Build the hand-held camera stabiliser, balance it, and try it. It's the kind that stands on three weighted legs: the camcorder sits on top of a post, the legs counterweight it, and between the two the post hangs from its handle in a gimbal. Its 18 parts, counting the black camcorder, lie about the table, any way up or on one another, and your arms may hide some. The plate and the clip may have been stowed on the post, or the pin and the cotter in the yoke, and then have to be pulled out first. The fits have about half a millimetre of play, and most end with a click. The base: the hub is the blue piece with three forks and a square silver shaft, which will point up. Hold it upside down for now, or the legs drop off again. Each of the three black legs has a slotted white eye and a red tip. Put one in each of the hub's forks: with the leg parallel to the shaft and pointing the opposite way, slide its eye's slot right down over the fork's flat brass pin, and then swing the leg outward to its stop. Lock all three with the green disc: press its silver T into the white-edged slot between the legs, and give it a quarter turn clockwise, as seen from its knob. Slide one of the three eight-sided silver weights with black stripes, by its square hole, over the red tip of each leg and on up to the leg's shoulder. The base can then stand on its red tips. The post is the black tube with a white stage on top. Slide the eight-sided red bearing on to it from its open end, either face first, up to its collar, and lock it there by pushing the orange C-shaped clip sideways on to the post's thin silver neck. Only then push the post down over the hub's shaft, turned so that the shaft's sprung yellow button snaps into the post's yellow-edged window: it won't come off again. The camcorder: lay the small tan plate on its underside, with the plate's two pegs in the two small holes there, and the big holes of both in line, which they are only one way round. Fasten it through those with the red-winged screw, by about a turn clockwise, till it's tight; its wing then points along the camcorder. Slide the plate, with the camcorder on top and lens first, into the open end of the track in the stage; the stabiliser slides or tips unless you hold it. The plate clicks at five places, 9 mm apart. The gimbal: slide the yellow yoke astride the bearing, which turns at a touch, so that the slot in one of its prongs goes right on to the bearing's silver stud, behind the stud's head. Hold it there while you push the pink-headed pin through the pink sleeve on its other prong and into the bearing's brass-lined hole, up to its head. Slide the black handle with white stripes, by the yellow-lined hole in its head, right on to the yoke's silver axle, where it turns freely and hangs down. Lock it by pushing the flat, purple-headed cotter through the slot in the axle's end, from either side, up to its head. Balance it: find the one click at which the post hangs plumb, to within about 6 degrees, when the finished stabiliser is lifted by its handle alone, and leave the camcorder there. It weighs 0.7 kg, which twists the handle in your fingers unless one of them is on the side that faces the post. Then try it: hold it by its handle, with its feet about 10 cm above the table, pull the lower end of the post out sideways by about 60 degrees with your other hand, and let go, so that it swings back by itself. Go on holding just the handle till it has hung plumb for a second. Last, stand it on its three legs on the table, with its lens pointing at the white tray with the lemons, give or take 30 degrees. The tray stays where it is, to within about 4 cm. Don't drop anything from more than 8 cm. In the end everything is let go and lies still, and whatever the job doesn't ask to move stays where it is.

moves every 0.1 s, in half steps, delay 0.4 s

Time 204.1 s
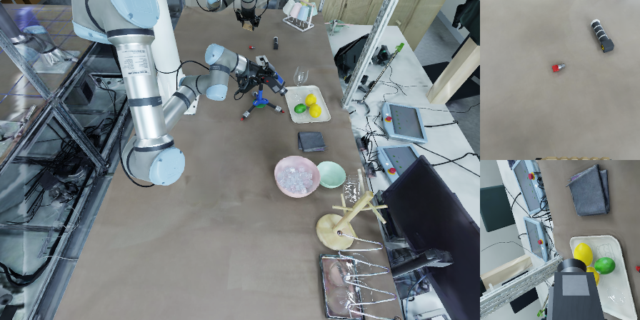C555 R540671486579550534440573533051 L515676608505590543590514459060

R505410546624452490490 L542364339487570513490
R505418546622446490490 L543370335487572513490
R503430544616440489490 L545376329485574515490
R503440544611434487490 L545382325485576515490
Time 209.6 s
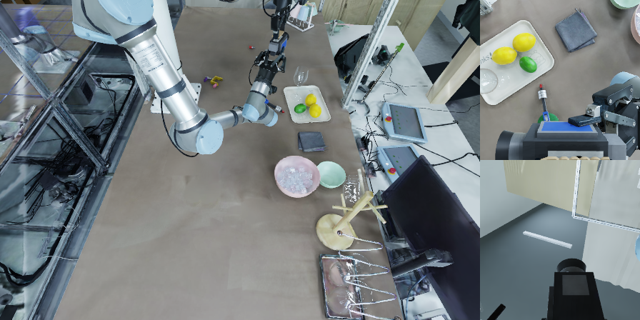C555 R542644503537448577411505546051 L542634503501600496453496412060

L500508500
L500508498
L500508498
L500508500
L500510500
L500510500
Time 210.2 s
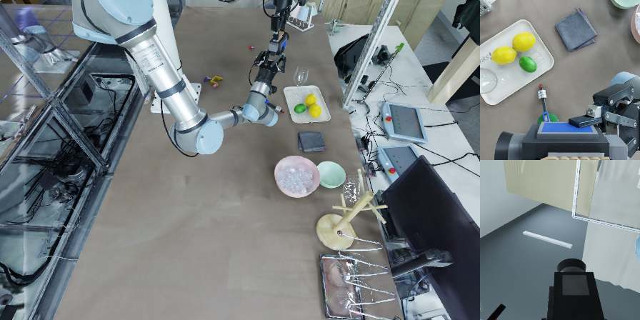C555 R542644503537448577411505546051 L542635503501600495453496412060

L500508500
L498508500
L498506500
L498504500
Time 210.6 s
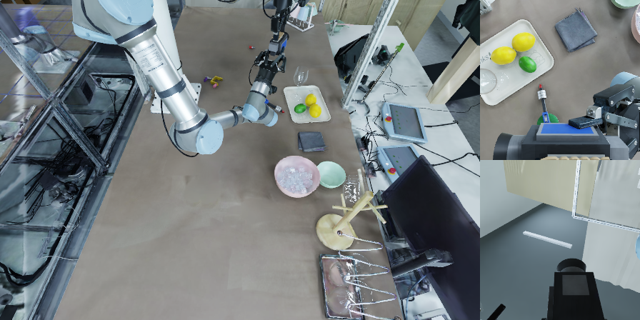C555 R542644503537448577411505546051 L542636503501600495453496412060

hold
hold
hold
L498502500500500500514
